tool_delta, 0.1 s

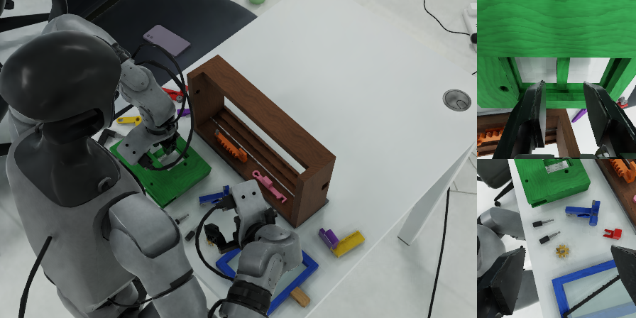R -17 940 485, -47 64 61, 87 20 46, 80. L -153 993 686, -5 98 21, -70 -19 69, 35. Camera 1054, 0 84 55, 100 0 0

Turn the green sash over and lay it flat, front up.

R500500500500500500500 L500500515500499501499
